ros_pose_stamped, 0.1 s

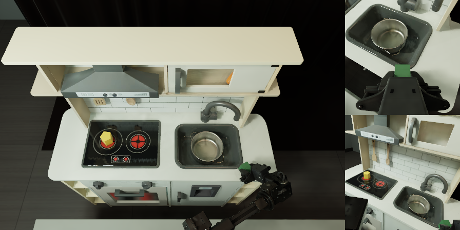R 241 -248 58, 57 30 -77, 45 -89 -2, 26. Camera 0 0 837, 51 -2 -86, -3 -100 0
pose: {position: {x: 0.2413, y: -0.2482, z: 0.0584}, orientation: {x: -0.915, y: -0.216, z: -0.331, w: 0.086}}
gripper: {position: 0.0259}

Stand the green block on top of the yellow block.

pose: {position: {x: 0.2552, y: -0.2114, z: 0.0673}, orientation: {x: -0.913, y: -0.225, z: -0.330, w: 0.085}}
gripper: {position: 0.0186}
